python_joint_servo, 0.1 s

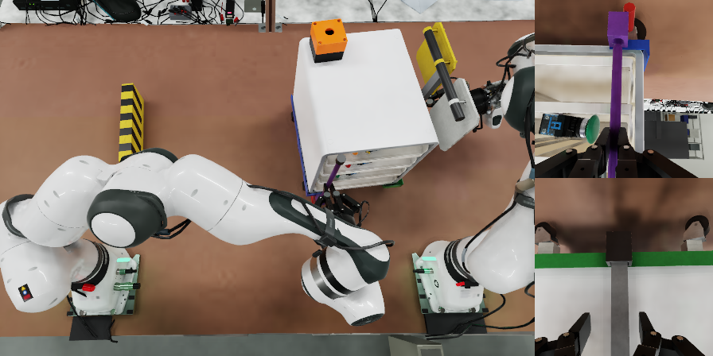R joints 28 29 -52 -129 69 75 21, 430 -453 178, -11 93 -34, -99 -11 0, 55. L joints -63 53 -49 -85 95 73 47, 184 -144 212, 91 10 -39, -11 99 -2, 12. Camera -98 20 1039, 36 0 -93, -1 -100 -1
right.servo_j([0.482, 0.501, -0.913, -2.245, 1.196, 1.312, 0.362])
right.gripper.move(0.055)
left.servo_j([-1.094, 0.931, -0.864, -1.479, 1.656, 1.274, 0.825])
left.gripper.move(0.012)

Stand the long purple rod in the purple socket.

right.gripper.move(0.056)
left.servo_j([-1.097, 0.942, -0.861, -1.475, 1.659, 1.274, 0.820])
left.gripper.move(0.000)
